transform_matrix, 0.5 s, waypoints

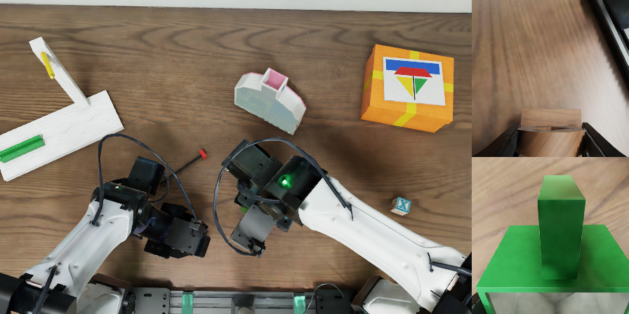R 193 -35 131, 12 7 -99, 47 87 12, 66. L 124 103 61, -20 -60 -77, -95 31 0, 40. Camera 27 30 892, 33 -1 -95, 1 -100 2
right matrix: -0.873 0.473 0.121 0.193 0.483 0.873 0.070 -0.035 -0.073 0.120 -0.990 0.131; gripper: 0.066
left matrix: -0.239 -0.951 -0.198 0.124 -0.735 0.311 -0.603 0.103 0.634 0.002 -0.773 0.061; gripper: 0.040

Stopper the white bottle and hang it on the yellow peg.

right matrix: -0.958 0.281 0.058 0.155 0.280 0.959 -0.031 -0.041 -0.065 -0.014 -0.998 0.046; gripper: 0.025
left matrix: -0.238 -0.951 -0.199 0.124 -0.735 0.311 -0.602 0.103 0.634 0.003 -0.773 0.061; gripper: 0.000
